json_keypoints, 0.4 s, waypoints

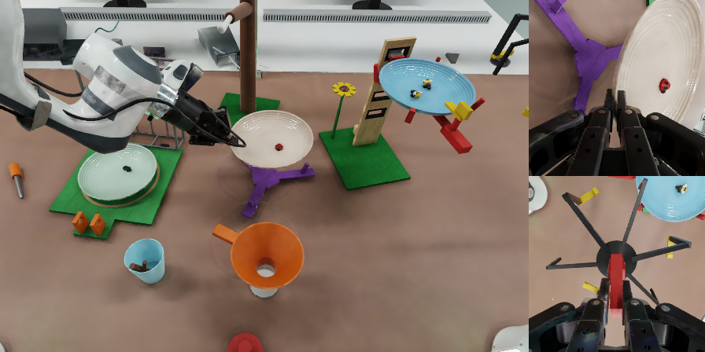R 397 -559 582, 0 0 -100, 94 34 0, 11. L 452 51 164, 6 -72 -69, 2 -70 72, 3. Camera -134 6 728, 65 -4 -76, -2 -100 3
{"right": {"points": [397.4, -558.8, 701.7, 382.7, -564.4, 581.8, 411.4, -553.9, 581.7]}, "left": {"points": [445.5, 137.0, 247.5, 452.3, 43.0, 172.3, 452.0, 58.9, 155.9]}}

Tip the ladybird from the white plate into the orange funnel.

{"right": {"points": [397.1, -558.9, 701.8, 387.4, -562.6, 581.8, 406.2, -555.8, 581.8]}, "left": {"points": [413.0, 168.3, 303.1, 391.3, 79.0, 225.2, 394.7, 93.0, 210.9]}}
